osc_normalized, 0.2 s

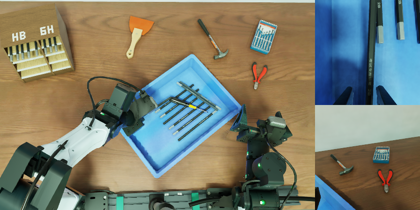R 236 -293 177, 97 -20 -12, -21 -97 -10, 99. L 275 55 40, 32 -39 -87, -85 -53 -7, 24. Camera 30 30 885, 32 -4 -95, -3 -100 3

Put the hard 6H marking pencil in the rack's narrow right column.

[0.000, 0.000, 0.000, 0.000, 0.000, 0.000, -1.00, 0.014, -0.008, -0.020, 0.000, 0.000, 0.000, 0.52]
